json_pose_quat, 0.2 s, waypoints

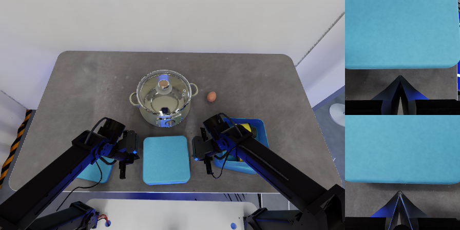R 236 -84 92, -5 46 -89, 100 9 -2, 0. L 216 143 93, 3 -46 -89, -100 -8 1, 0. Camera 50 11 795, 46 0 -89, 3 -100 2
{"right": {"position": [0.236, -0.084, 0.092], "rotation": [0.181, -0.657, -0.715, -0.156], "gripper": 0.000}, "left": {"position": [0.216, 0.143, 0.093], "rotation": [0.167, 0.716, -0.656, 0.171], "gripper": 0.000}}

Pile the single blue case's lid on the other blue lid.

{"right": {"position": [0.239, -0.080, 0.071], "rotation": [0.178, -0.657, -0.715, -0.161]}, "left": {"position": [0.219, 0.140, 0.071], "rotation": [0.165, 0.717, -0.655, 0.173]}}
